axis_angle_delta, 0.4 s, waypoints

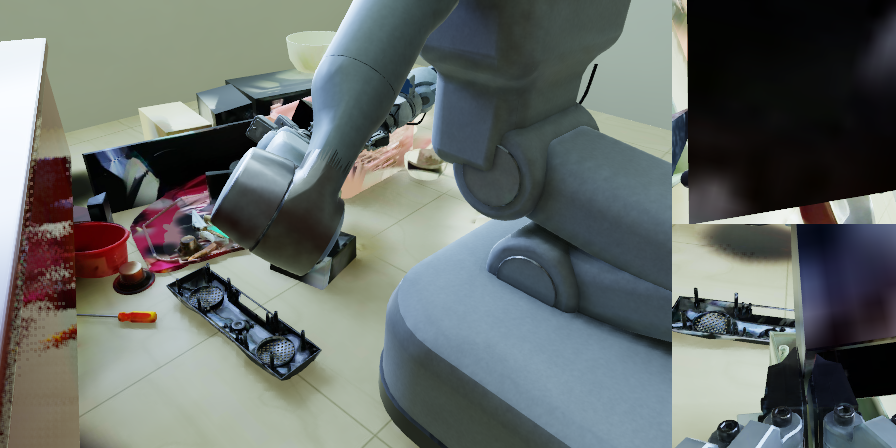R 364 0 279, -5 94 -34, 98 12 18, 3. L 385 51 332, 59 -76 -29, -25 -51 83, 100. Camera -424 737 780, 63 -57 -53, -67 -74 0

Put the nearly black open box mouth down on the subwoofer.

right gripper: 0.0
left position: 1.1 -1.2 -0.6; rotation: 0.92 -0.38 -0.06 0.3; gripper: 10.1
